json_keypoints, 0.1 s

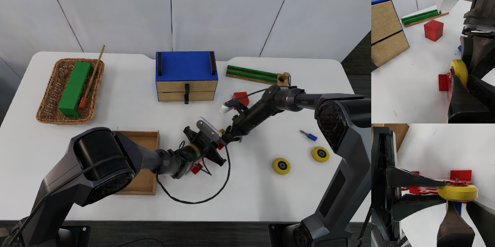R 311 -161 43, -18 50 -85, 61 -62 -50, 27. L 305 -118 59, 59 -61 -53, -72 -69 0, 18. Camera 0 10 733, 47 -4 -88, -2 -100 3
{"right": {"points": [333.0, -220.5, 144.7, 296.4, -146.0, 54.9, 325.3, -175.1, 31.4]}, "left": {"points": [235.1, -44.7, 122.6, 291.9, -130.9, 58.6, 319.1, -104.8, 58.7]}}

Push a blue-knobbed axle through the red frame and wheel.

{"right": {"points": [332.1, -221.4, 145.7, 292.3, -147.0, 57.1, 321.1, -175.6, 32.8]}, "left": {"points": [237.7, -43.3, 122.2, 302.5, -121.9, 57.9, 316.6, -107.7, 57.8]}}
